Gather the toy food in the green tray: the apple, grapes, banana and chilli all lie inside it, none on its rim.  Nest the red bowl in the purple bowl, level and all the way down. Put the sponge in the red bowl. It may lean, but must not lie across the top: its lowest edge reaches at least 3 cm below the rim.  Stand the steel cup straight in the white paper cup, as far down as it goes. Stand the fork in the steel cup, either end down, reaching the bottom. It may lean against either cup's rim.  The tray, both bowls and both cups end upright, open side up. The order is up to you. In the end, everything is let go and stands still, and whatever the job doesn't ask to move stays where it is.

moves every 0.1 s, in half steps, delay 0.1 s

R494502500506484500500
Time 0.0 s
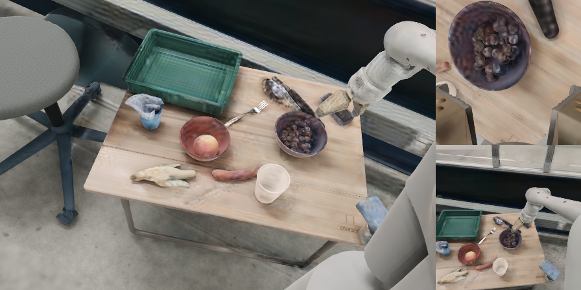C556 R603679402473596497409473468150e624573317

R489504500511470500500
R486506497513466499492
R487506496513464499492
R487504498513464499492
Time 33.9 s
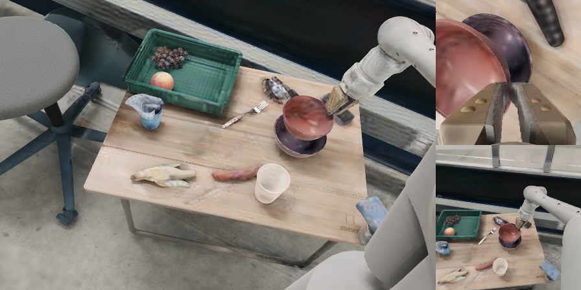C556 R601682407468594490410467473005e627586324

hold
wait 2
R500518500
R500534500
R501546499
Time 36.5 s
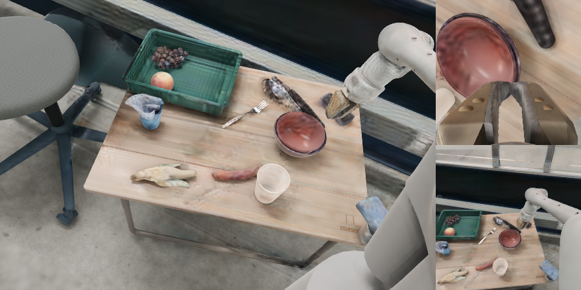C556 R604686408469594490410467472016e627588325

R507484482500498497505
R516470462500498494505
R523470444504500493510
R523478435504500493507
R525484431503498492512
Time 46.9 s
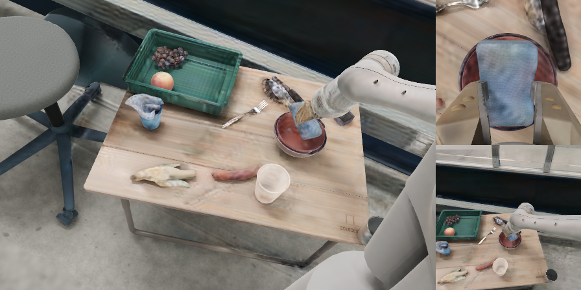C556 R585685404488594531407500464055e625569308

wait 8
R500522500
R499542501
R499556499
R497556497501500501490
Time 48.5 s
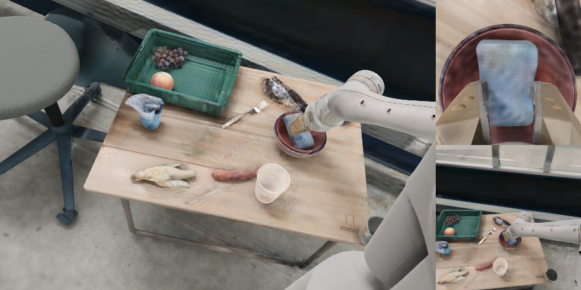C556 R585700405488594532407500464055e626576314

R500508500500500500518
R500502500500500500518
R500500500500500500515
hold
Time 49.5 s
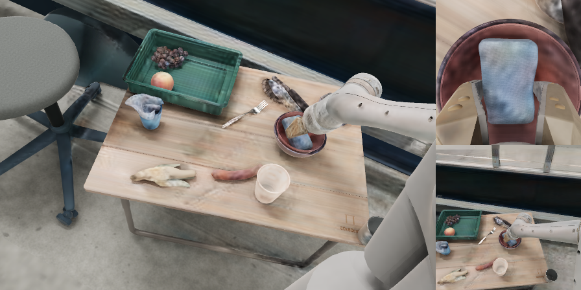C556 R585701404487594531407499464071e626576314

R504442493
R504462496
R503484500
hold
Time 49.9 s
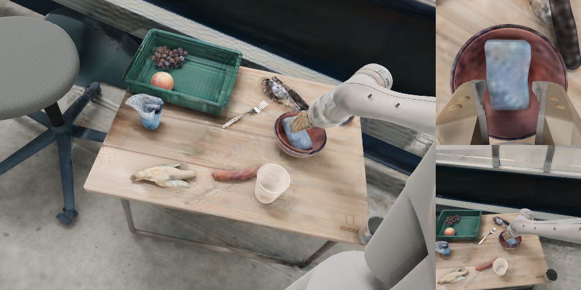C556 R585693403488594532407500464071e626572309

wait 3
R510482482499500499500
R522468462494500497500
R533468448494500497500
R536478442494500497500
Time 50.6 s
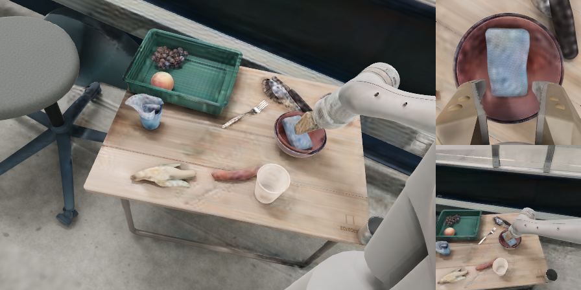C556 R588689398488595529407500463071e626569304

R540486438493500496506
R539488437493502496506
R539490437493502496505
R539490437493500496500
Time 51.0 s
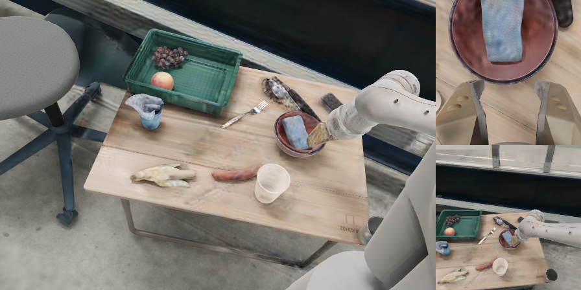C556 R595686385491597524407500463077e628565294

R539492437492500497500
R539492437492502497500
R539494437492502497506
R539494437492500497506
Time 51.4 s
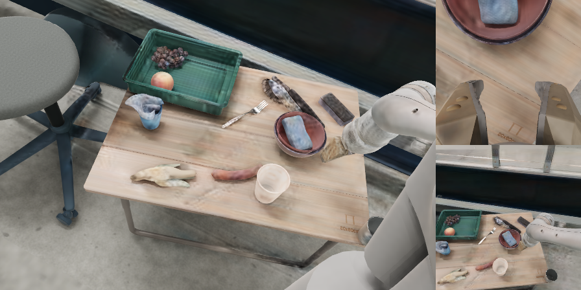C556 R602685372493598518407500463079e628561285

R539494437492500497505
R537494435493502496500
R537494435492502494500
R539492434490500496500
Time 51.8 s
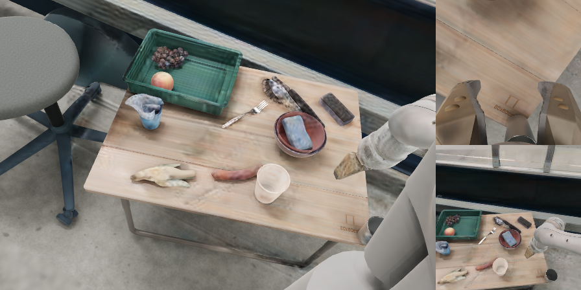C556 R609684359495599512407500463085e628558276

R539492437492500497505
R540494435493502496505
R542498434493502496505
R540498435492502497500
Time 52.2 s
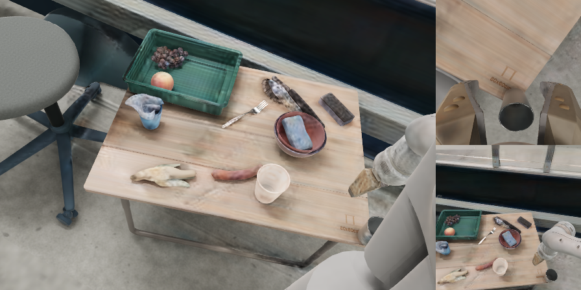C556 R616683346498600506407500463090e626555267

R527498459494502497500
R523500466
R523502463496500499500
R524502459
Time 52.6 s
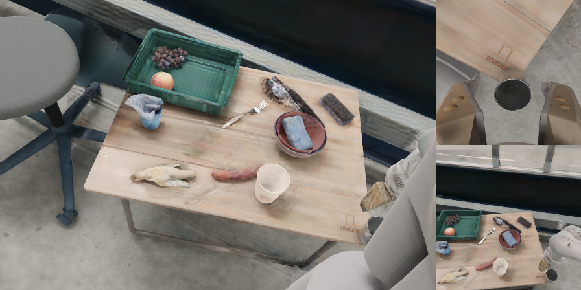C556 R621683338499600502407500463091e625554262

R516502476
R514506480499502499500
R511510483
R513512482
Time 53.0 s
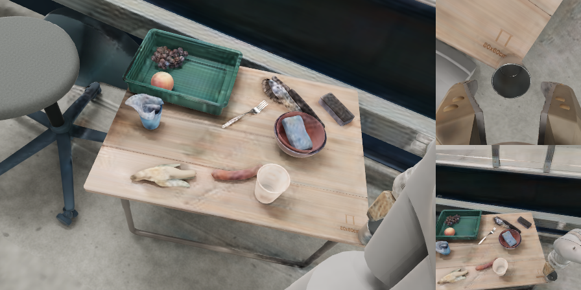C556 R624684333500600501407500463091e625553258

R510510485
R507508487499502499500
R507508490
R507508490
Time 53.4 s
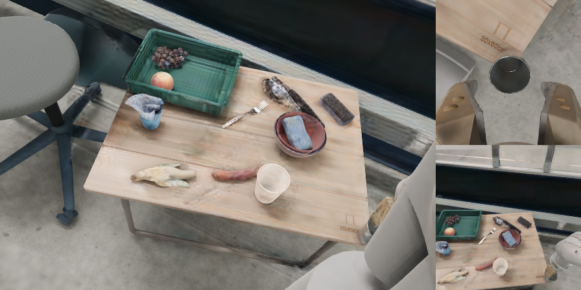C556 R626685330500600500407500464091e625553257

R507508490
R509508489497500500500
R504506493
R503504497
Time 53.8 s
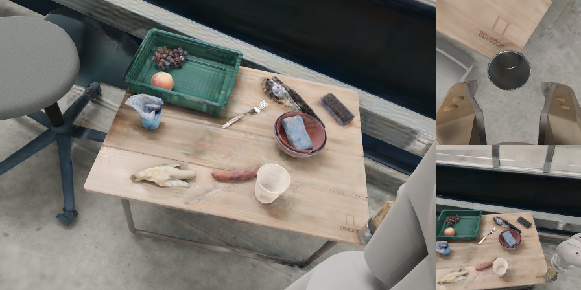C556 R627686328501600499407500464091e625554257

hold
hold
R500522500
R500542500
R496552499
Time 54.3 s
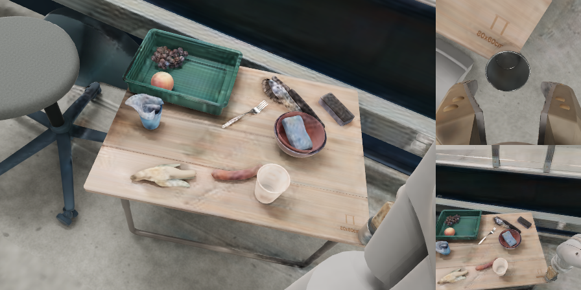C556 R627689328501600499407501464091e626555258

R497550500
R497536500
R499522499
R499510499
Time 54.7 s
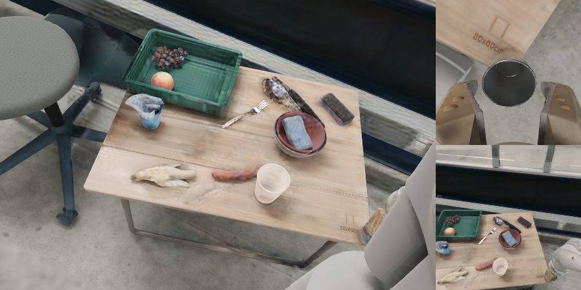C556 R627696328501600499407500464091e630558262

R499504499
R500502500501500501460
R500502500501500501460
R501502499500502500460
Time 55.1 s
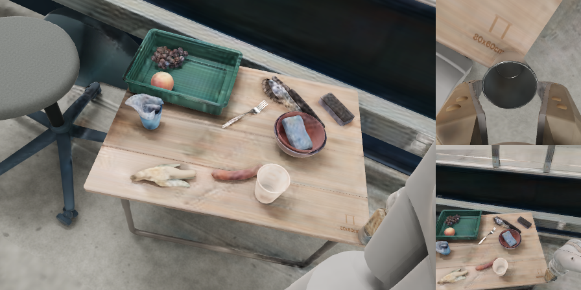C556 R627697328500600499407500464072e630559263

R500502500500500500460
R500500500500500500460
R500500500500500500460
R500480500
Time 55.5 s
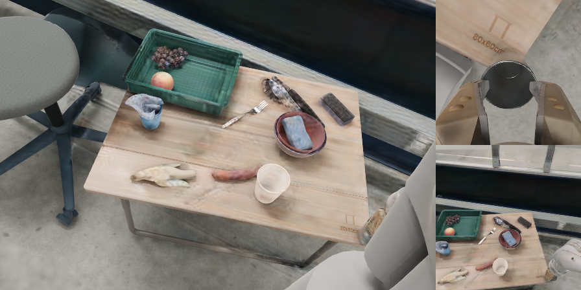C556 R627697328500600499407500464065e630558262

R500460500
R503440503
R501436504
R501458504
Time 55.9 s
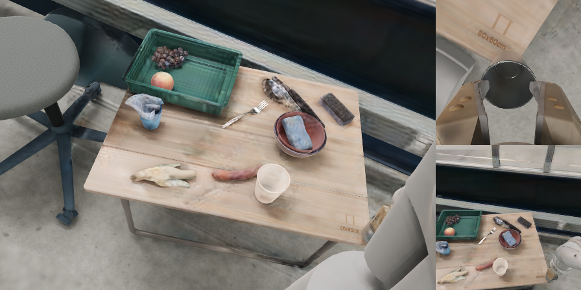C556 R627690327500600498407499464065e627556259

R501482504
R500496503
R500496503
hold
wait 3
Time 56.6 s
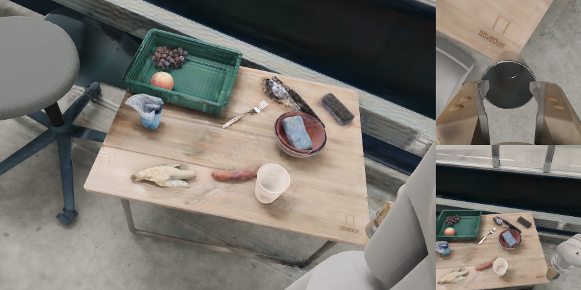C556 R627686328500600499407500464065e625553257

R491478503
R482456507
R467450518
R455458522
R445466526
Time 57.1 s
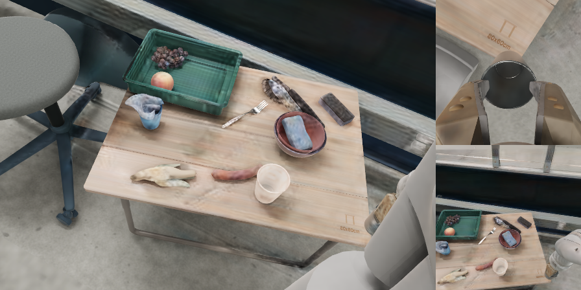C556 R622679330500600499406500465065e621551255

R442474526
R439480526
R438482525
R438486525
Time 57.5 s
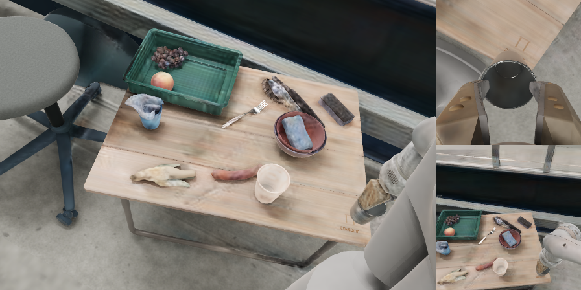C556 R611674335500600499406500465065e618549258

R436488526
R436490526
R436490526
R435490525
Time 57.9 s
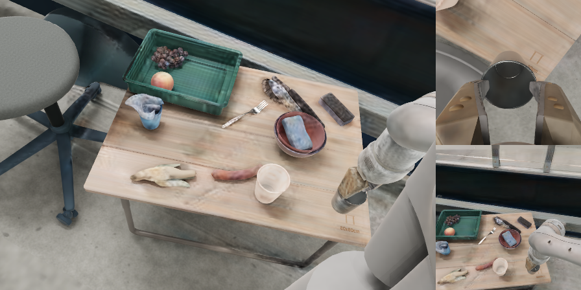C556 R598671340500600499406500465065e617548263

R433490526
R435490528
R435490528
R435490528
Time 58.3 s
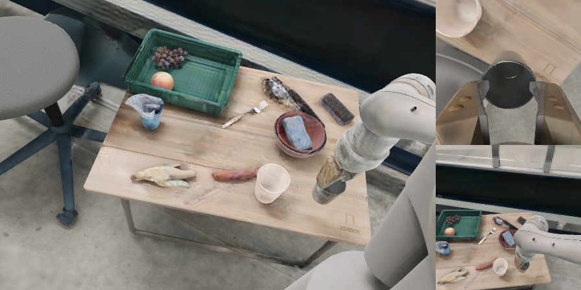C556 R586669345500600499406500465065e615548270

R435490528
R435492528
R435494528
R457498517
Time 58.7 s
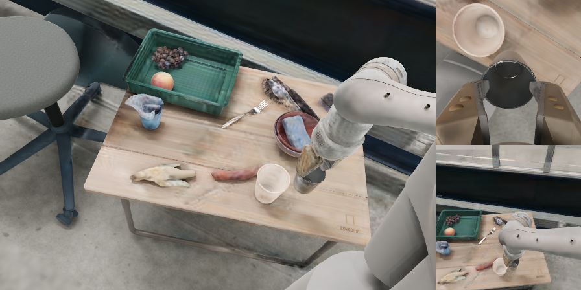C556 R574667350500600499406500465065e614548278

R463500514
R464500515
R459502518
R472502511
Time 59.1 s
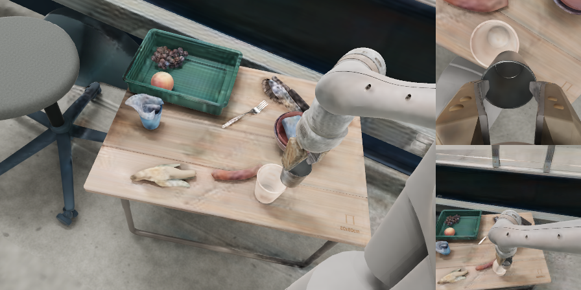C556 R566666353500600499406500465065e613549284

R479506507
R482510507
R482510507
R484508507
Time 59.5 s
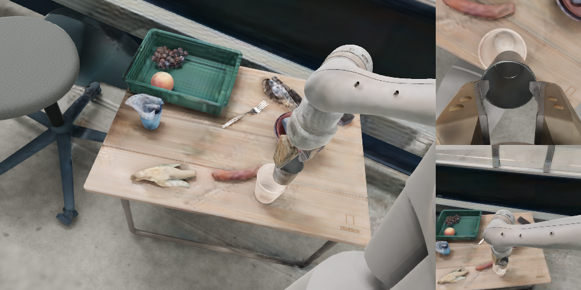C556 R562667355500600499407500464065e612550289

R486508506
R487508504
R489508506
R489508506
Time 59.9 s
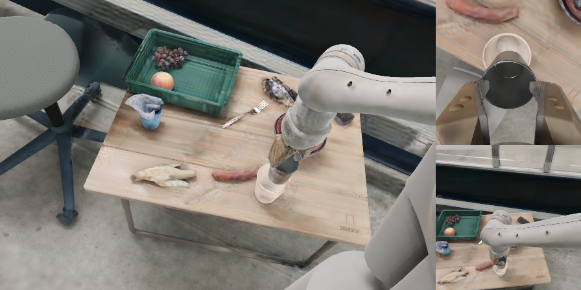C556 R560668356500600499407500464065e612551291

R490506504
R494504503
hold
hold
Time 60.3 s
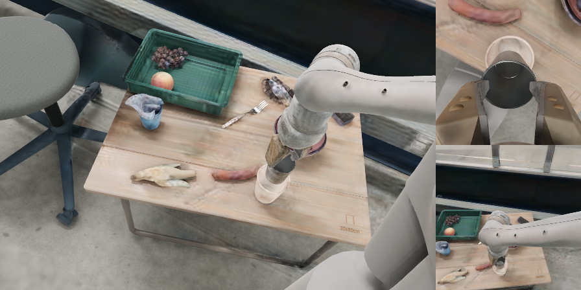C556 R558669356500600499407500464065e612551293

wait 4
R500518500
R500536500
R501548496
R500548497
R500548497
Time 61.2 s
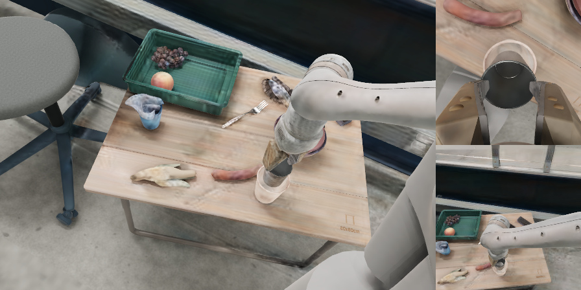C556 R558676357500600500407500464065e613554298

R500548497
R501546496
R501544496
R500530497
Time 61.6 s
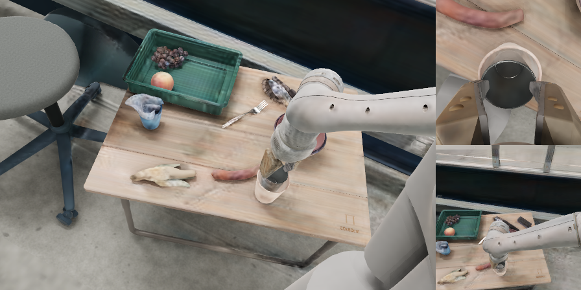C556 R558685357500600500407500464065e613557303

R499520496
R500508497499498501514
R501504496499498501513
R501500499500500500511
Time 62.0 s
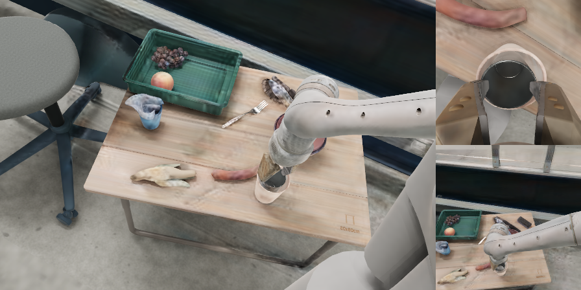C556 R558688357500600499407499463070e614559306

hold
hold
hold
hold
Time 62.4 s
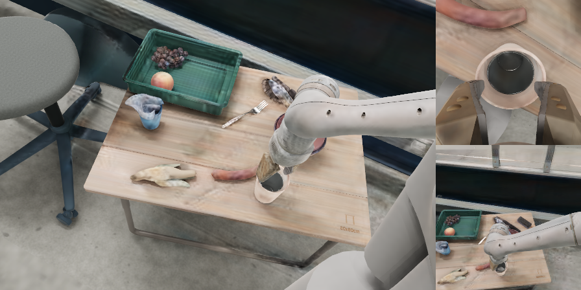C556 R558688357500600499407499464076e614559305

R501486499
R501470499
R500454503
R500450503
R500468503
